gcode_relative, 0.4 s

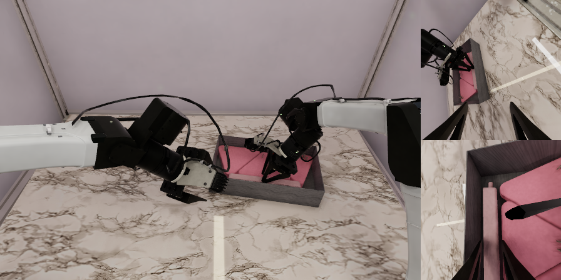R 370 -166 59, -7 52 -85, 97 -16 -18, 33. L 240 -2 169, 20 -68 -71, -77 34 -54, 66. Camera -168 -8 632, 77 0 -64, 1 -100 1

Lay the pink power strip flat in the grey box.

T1 G91 G1 X1.1 Y-5.5 Z69.3 A0.0 B0.0 C0.0 S31.9
T2 G91 G1 X0.0 Y0.0 Z0.0 A0.0 B0.0 C0.0 S66.7
